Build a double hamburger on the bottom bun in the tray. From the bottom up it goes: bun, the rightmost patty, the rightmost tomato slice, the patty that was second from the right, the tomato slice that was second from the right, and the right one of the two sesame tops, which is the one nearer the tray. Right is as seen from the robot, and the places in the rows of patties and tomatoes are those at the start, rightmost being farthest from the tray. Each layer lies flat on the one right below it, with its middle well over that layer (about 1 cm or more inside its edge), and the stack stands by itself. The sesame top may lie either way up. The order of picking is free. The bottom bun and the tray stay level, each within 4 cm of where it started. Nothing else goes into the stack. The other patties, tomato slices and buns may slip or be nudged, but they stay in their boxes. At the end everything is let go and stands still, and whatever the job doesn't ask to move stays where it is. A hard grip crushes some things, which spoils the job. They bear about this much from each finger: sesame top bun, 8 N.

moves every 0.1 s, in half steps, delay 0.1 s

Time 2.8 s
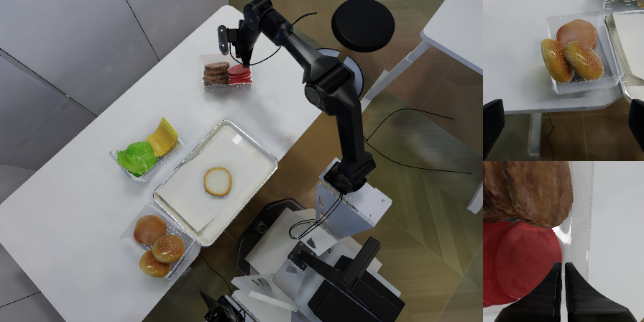C576 R502669384477595523490475596003 L473650193439561551568506573100

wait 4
R491522520496502507500
R483544538493502513500
R486568535488502508500
R490584521489502500500
R493574507490502495500
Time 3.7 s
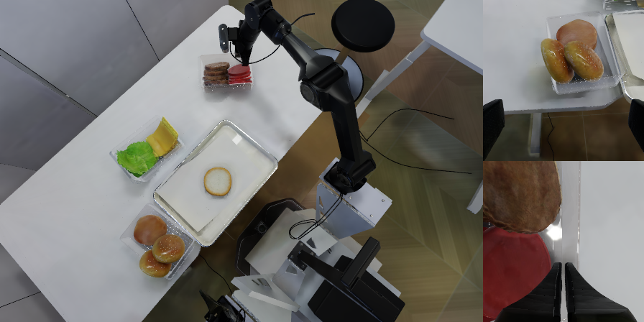C576 R501676389474595520492478597003 L473650193439561551568506573100

R493558501494502494500
R492538500497502494500
R492526500
R495514491497502500500
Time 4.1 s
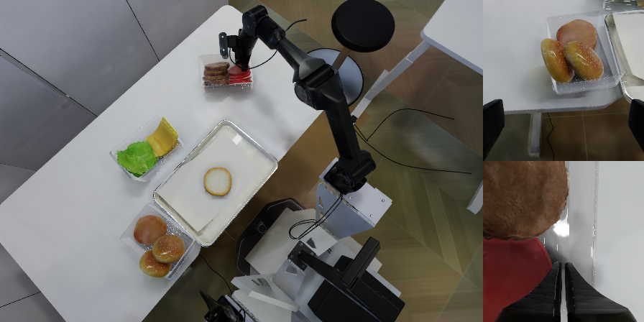C576 R501685390477596516492482598003 L473650193439561551568506573100

R498508483493500504500
R496506476488500508512
R495502472486498508512
R495502469484498509518
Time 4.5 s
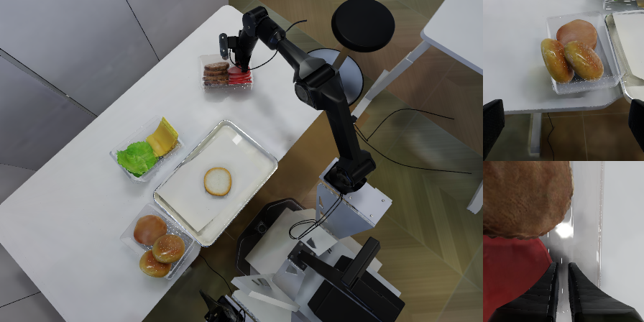C576 R501686389477596515493483598008 L473650193439561551568506573100

R498506469486498508513
R498510474489498505519
R499516482491498503513
R500520489494500500484
